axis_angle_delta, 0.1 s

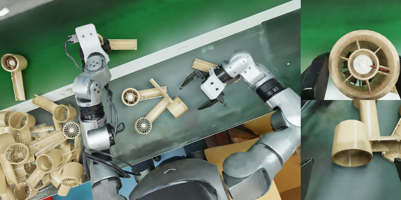R 184 -136 74, -31 78 -54, 93 38 1, 80. L 444 92 76, 70 1 -72, -6 -100 -7, 56. Camera 222 -10 699, -1 0 -100, -33 -94 0

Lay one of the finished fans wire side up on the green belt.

right position: 0.0 0.0 0.2; rotation: 0.80 -0.52 0.30 0.4; gripper: 8.0
left position: 0.7 0.8 -2.5; rotation: 0.36 -0.12 0.93 4.0; gripper: 3.7
